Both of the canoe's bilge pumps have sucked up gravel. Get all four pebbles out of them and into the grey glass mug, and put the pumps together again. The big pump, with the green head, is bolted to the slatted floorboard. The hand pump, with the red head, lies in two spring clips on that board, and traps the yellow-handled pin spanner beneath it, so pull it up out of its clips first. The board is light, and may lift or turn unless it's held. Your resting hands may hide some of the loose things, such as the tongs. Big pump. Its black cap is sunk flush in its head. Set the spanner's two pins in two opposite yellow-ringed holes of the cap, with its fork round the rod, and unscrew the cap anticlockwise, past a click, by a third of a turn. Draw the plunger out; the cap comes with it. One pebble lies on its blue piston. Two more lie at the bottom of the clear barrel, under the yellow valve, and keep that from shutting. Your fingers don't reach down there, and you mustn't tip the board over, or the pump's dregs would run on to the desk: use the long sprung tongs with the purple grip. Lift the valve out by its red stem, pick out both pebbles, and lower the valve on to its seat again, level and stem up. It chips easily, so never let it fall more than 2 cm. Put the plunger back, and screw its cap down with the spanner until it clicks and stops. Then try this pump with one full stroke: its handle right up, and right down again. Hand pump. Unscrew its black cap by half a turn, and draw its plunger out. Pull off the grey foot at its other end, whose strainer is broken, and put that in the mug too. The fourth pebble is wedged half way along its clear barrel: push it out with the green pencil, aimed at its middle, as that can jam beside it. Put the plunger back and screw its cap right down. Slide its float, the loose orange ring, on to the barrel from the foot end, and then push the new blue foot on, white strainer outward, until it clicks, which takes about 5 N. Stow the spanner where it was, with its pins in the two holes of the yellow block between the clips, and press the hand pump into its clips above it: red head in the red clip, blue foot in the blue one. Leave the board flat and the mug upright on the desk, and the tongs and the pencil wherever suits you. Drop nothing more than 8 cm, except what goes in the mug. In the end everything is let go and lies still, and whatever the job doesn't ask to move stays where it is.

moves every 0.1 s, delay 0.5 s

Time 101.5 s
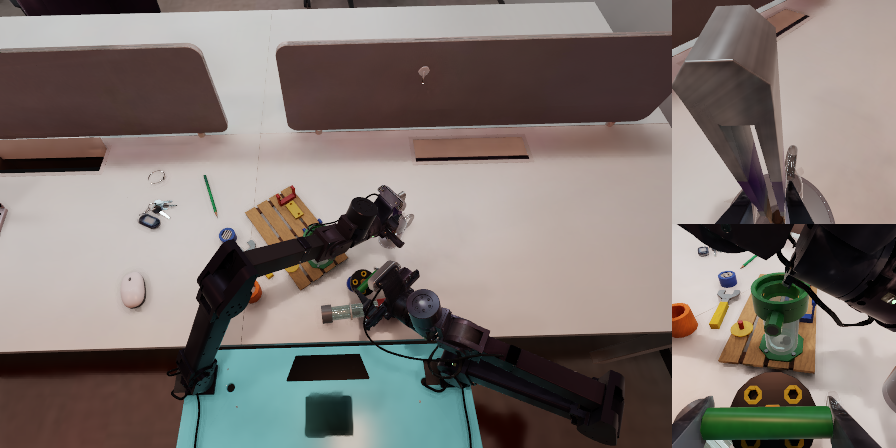C561 R512706326434535566571502570066 L538713375571544556562500421017

R499496501 L500500500500500500489
R499496501 L500500500500500500493
R499496501
R499496501
R499496501
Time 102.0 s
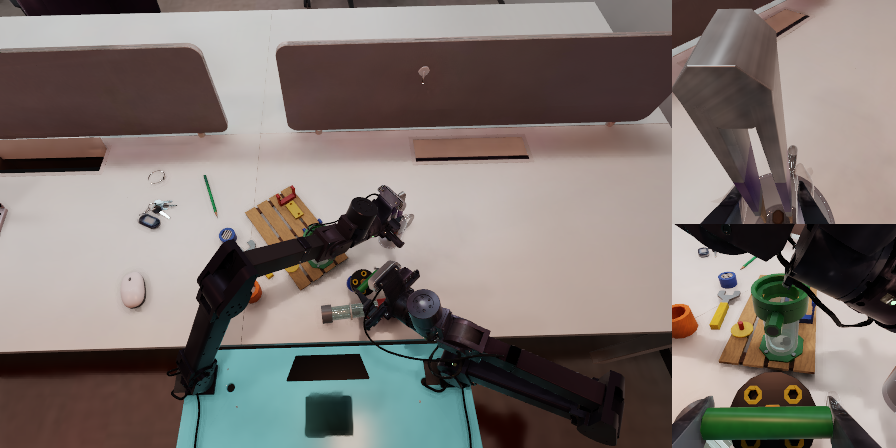C561 R512706326434535566571502570066 L538713375571544556562500421026

R500496501
R500496502
R500496501 L500484500
R499496501 L499469500
R499496501 L499457499
R499497501 L499451499
R500496502 L499454498
R500496502 L498458498
